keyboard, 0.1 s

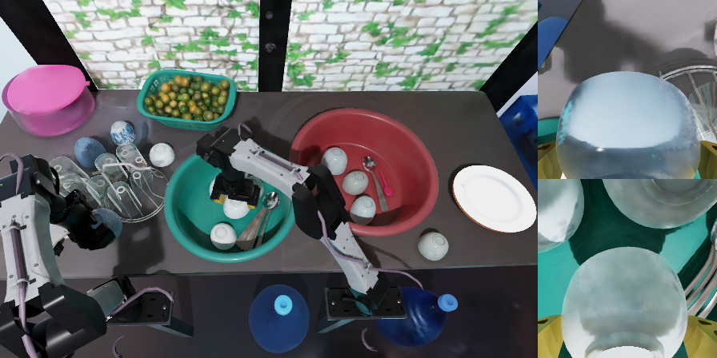R -76 817 399, 0 99 -11, 98 -2 -18, 74. L -397 718 287, 14 98 17, -71 -2 70, 83. Camera 891, 2 86 50, 100 -2 0

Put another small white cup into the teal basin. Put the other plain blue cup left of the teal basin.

R> x26 L> d1 f28 k1 l1 x24
